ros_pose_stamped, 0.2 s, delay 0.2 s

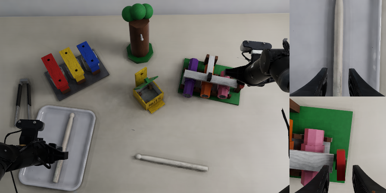R 400 -322 95, 26 -3 -96, -13 -99 -1, 28. L 183 273 64, 32 -24 -92, -14 -97 21, 25. Camera -2 1 856, 41 0 -91, 0 -100 0
right_pose: {position: {x: 0.4005, y: -0.3215, z: 0.0951}, orientation: {x: 0.989, y: -0.065, z: 0.134, w: 0.004}}
right_gripper: {position: 0.0278}
left_pose: {position: {x: 0.1826, y: 0.2732, z: 0.0637}, orientation: {x: 0.978, y: -0.050, z: 0.169, w: 0.115}}
left_gripper: {position: 0.0252}

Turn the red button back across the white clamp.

right_pose: {position: {x: 0.4079, y: -0.3224, z: 0.0787}, orientation: {x: 0.988, y: -0.062, z: 0.138, w: 0.003}}
right_gripper: {position: 0.0277}
left_pose: {position: {x: 0.1826, y: 0.2732, z: 0.0638}, orientation: {x: 0.978, y: -0.050, z: 0.168, w: 0.115}}
left_gripper: {position: 0.0259}
